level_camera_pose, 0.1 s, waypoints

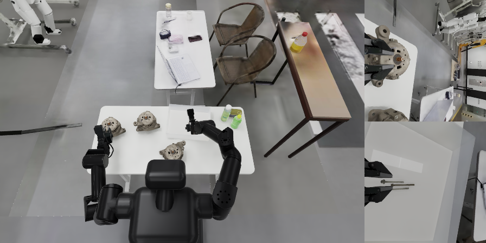R 92 1362 716, -9 89 45, 98 0 20, 17. L -476 1226 618, -18 47 86, 98 1 20, 19. Camera 1430, 2 87 49, 100 -3 0
R523840429491589545598500520017 L381807404482547586598501520019

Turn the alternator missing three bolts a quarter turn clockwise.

R523839429491589546598500520019 L381807404482547586598500520019
